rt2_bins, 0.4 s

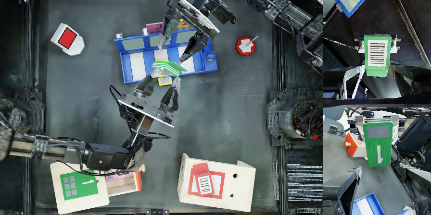R 163 -39 253, -86 50 -14, 36 76 54, 62. L 101 -29 276, 91 -42 0, 35 76 54, 43. Camera -1 1 853, 5 -2 -100, 0 -100 2

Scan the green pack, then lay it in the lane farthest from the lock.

0 119 133 126 129 128 128 4 128 128 128 128 128 128 124
